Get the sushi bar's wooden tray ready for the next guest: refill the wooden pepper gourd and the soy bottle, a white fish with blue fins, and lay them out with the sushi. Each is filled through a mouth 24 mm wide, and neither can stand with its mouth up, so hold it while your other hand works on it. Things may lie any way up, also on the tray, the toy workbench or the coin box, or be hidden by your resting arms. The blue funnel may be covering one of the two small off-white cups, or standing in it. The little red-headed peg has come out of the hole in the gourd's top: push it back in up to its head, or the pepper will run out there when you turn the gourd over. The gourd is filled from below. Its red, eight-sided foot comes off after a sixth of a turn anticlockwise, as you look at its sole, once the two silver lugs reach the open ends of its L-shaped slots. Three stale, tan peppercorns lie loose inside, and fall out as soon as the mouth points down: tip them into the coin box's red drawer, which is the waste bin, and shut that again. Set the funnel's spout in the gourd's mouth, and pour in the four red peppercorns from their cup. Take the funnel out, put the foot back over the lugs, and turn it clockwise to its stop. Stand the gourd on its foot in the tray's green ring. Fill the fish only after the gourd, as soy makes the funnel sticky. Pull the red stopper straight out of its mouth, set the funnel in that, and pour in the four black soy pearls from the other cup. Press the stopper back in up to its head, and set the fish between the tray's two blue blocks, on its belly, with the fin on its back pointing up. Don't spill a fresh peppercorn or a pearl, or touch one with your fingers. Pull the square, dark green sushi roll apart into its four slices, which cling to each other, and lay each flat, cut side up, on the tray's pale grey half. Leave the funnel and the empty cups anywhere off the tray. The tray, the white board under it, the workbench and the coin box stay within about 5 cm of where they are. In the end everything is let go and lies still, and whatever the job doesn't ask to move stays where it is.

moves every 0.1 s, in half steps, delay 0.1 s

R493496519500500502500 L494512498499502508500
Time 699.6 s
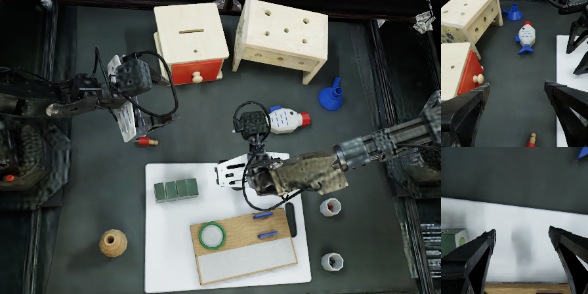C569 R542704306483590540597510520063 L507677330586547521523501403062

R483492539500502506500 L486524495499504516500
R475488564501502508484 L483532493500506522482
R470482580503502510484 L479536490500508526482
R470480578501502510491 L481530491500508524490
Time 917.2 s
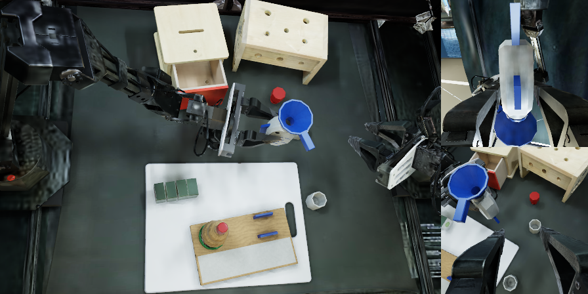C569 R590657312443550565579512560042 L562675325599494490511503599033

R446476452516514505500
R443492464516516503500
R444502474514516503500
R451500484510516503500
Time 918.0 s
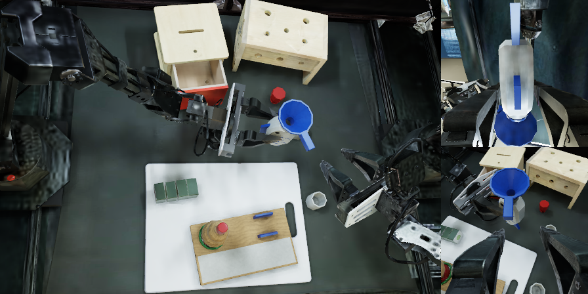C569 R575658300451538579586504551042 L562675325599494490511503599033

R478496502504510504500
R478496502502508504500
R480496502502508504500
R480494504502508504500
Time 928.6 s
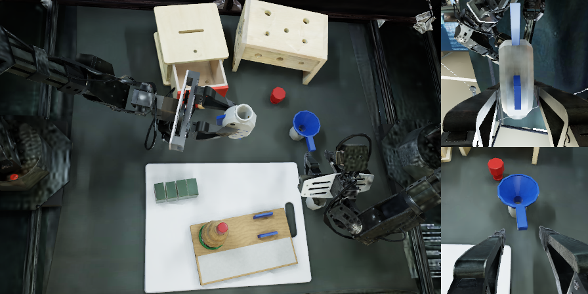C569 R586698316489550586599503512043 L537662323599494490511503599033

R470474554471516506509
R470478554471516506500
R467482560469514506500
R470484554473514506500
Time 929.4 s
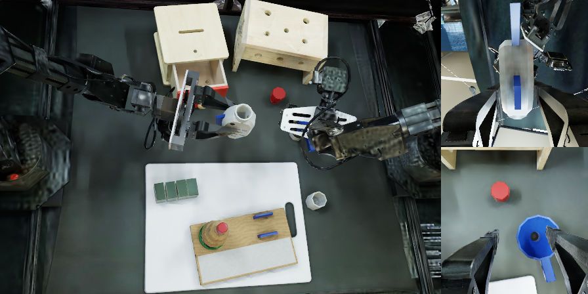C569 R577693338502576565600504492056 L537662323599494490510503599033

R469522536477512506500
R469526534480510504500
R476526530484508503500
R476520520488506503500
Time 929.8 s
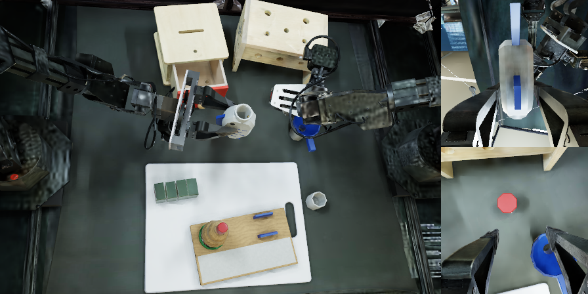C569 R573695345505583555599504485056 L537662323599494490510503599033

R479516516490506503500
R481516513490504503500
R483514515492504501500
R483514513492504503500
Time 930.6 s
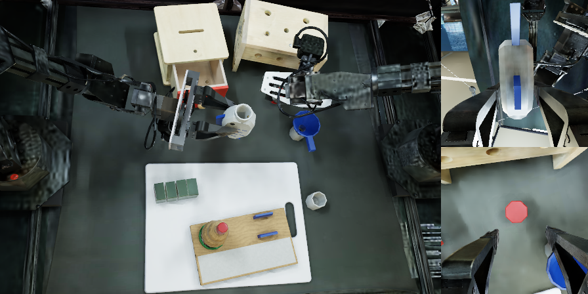C569 R570699350507588547598503479056 L537662323599494490510503599033

R490506501
R490504501
R490504501
R490502501
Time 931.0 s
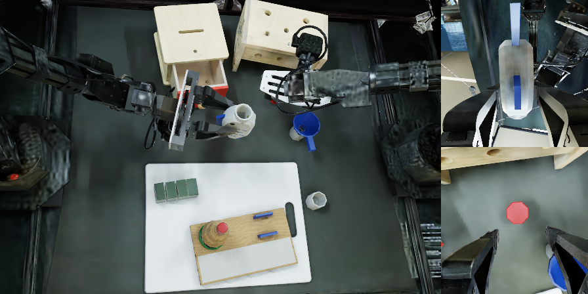C569 R570700350508589546598502479056 L537662323599494490510503599033

R492502501
R494500502
R496500500
hold
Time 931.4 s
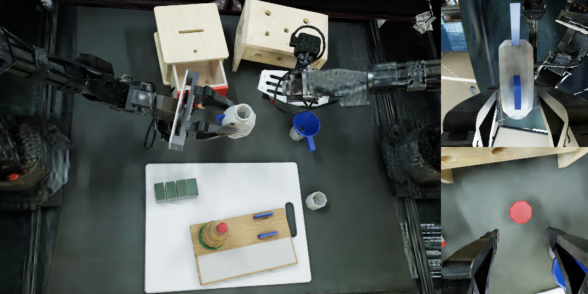C569 R568700350507589545598503479056 L537662323599494490510503599033

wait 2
R503520512502502502500 L517524507499498510490
R510540523 L533550515498498522490
R512538523502502502500 L533548517498498520490
R515536519 L537554517498496522490
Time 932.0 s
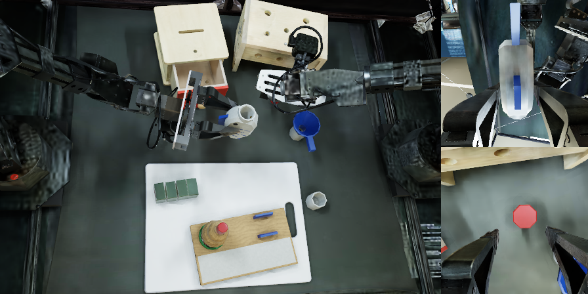C569 R568703352505589546598505479056 L540667325600501491509504599033

R513536515 L545562519498496526490
R511530509 L537552515498496522490
R511524509 L537554511498498522490
R512524507 L543560513498498524490
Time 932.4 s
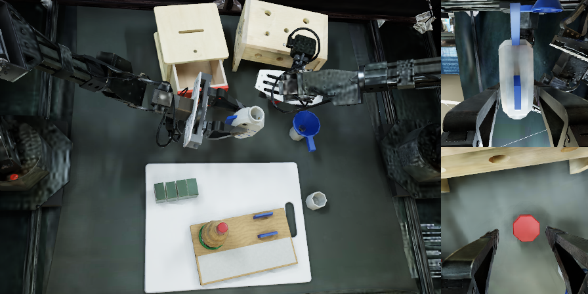C569 R568708355504589546598506479056 L545676328599514494505506600033

R512520505 L535548511498498520490
R512512505 L520528504501500512490
R510506501 L510510497
R510506499 L506506496
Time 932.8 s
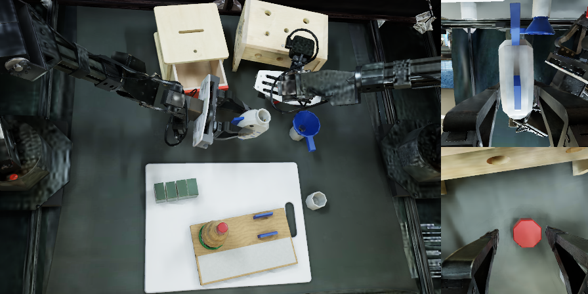C569 R569710356504589546598506479056 L549683331597523495503507600033

R510506501 L506504494
R510504499 L506504494
R508504499 L504502496
R506504498500502498465
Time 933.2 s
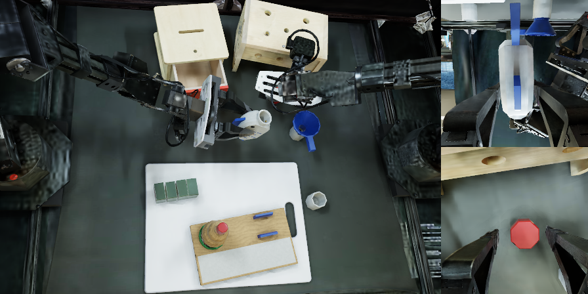C569 R569710356505589546597505478056 L550684330597524495503507600033

R502502500500500498465
R500502500500500498478
R500500500500500500490
R500500498500500500490
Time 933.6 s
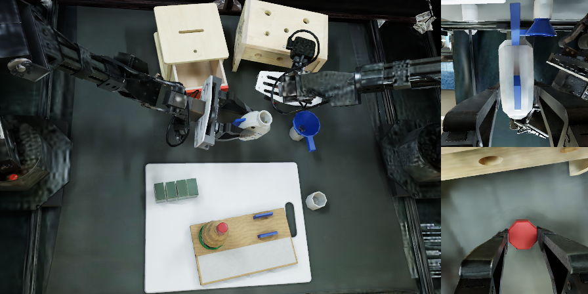C569 R570711356506589546597505478032 L550684330597524495504507600033

R500500500500500500490
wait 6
R500472500
R500444500
R491428487502494504490
R478422476503488512490
R471420464503480516490
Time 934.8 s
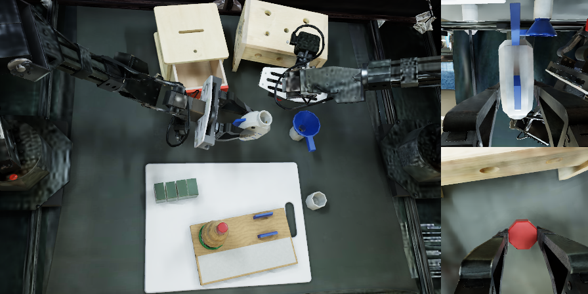C569 R571705355507588546598503479032 L550684330597524495504507600033

R467416453503476516490
R470414452503474516490
R472414450501476518490
R470412450501476518490
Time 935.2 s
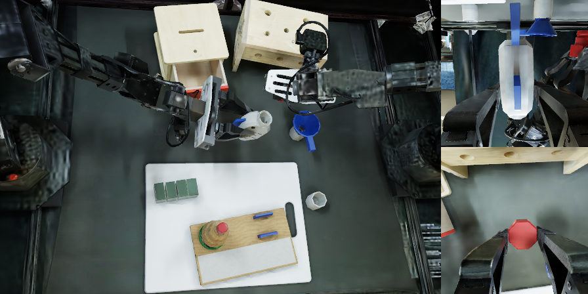C569 R568693348496588548599510491032 L550684330597524495504507600033

R470412452503478518490
R470412452503478518490
R470412450502476520490
R472412452502476520490
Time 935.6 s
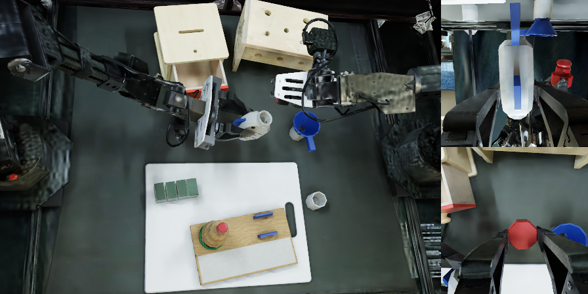C569 R565681341483587547598517504032 L550684330597524495504507600033

R472412450503476518490
R472410452503476518490
R474410452503476518490
R472418452501478518490
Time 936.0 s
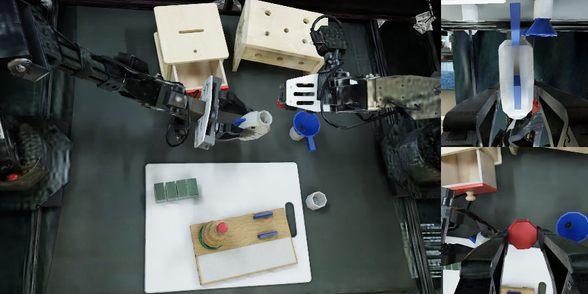C569 R561670333470584545595525517032 L550684330597524495504507600033

R475428456501482518490
R477438460501484516490
R484454473499488512490
R485476485501492508490
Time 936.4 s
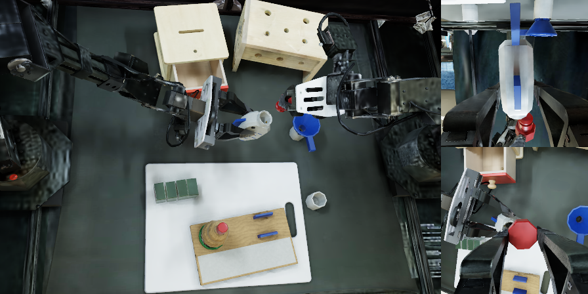C569 R558661327461582542592531526032 L550684330597524495504507600033

R485492491500496506490
R485500489500496506490
R487506491500496506490
R489506491
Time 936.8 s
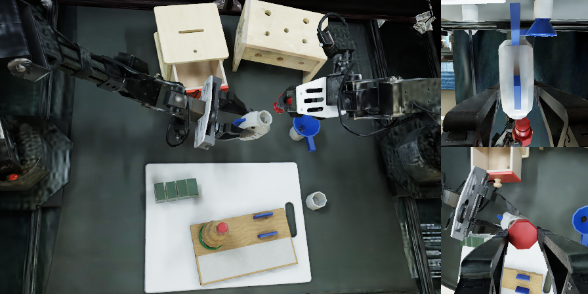C569 R557661326458581541590533527032 L550684330597524495504507600033

R490510493
R490514493
R491516491
R492512493
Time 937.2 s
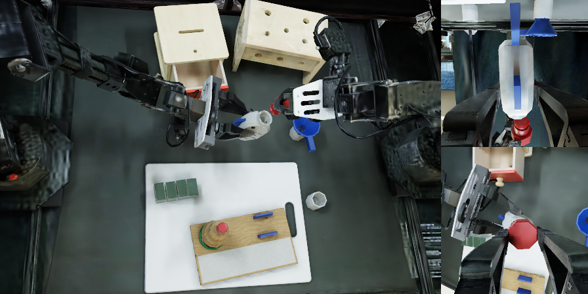C569 R556663326457580541590534527032 L550684330597524495504507600033

R494506494
R494502494
R494502494
R496502494
